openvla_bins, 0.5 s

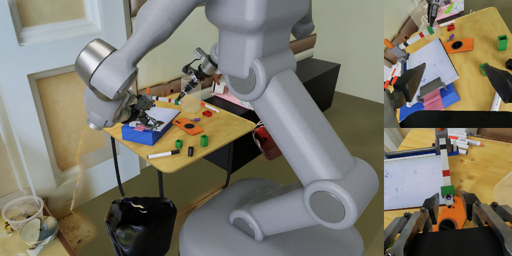R -54 -143 1450, -59 56 58, 37 -45 81, 37. L -144 -48 1251, 48 0 88, 68 63 -37, 88. Camera 713, 0 -88 -48

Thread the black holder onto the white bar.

143 137 92 115 126 102 109 135 147 105 152 127 171 255
